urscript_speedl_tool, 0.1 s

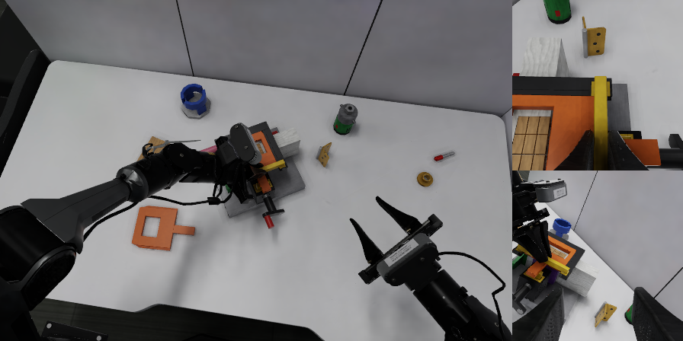R 183 610 175, -51 22 83, 74 -38 56, 46. L 4 753 313, 67 70 25, 38 -3 -93, 9. Camera 870, 0 92 38, 100 0 0

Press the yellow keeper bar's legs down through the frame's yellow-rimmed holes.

speedl(in_tool([-0.041, 0.056, 0.023, -0.06, -0.08, 0.15]), a=5) # right
rq_move(132) # right
speedl(in_tool([0.009, -0.002, 0.002, 0.00, 0.00, 0.00]), a=5) # left
rq_move(255) # left
